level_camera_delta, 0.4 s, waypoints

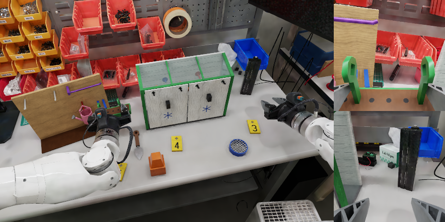R 363 621 618, -27 33 91, 96 0 28, 46. L -225 603 582, -12 22 97, 98 -13 16, 77. Camera 774, -3 73 69, 100 3 0

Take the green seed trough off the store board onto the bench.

R500500500500500500499 L398586394495539509460
